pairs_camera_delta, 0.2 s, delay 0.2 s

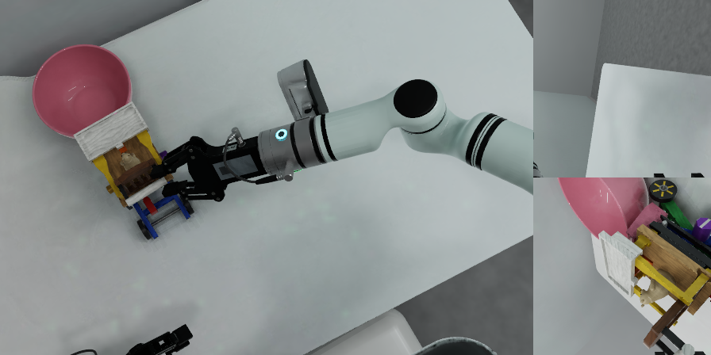R -127 3 814, -92 23 31, 37 75 55, 24. L -110 205 805, 80 -40 45, -22 50 84, 23. Camera 949, 0 -23 -97

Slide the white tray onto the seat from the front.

R: position x=+21 y=-4 z=-6 rotation rx=-0.2 ry=-0.1 rz=-0.2 grip=+1 | L: position x=+0 y=+0 z=+0 rotation rx=+0.0 ry=+0.0 rz=-0.1 grip=+1
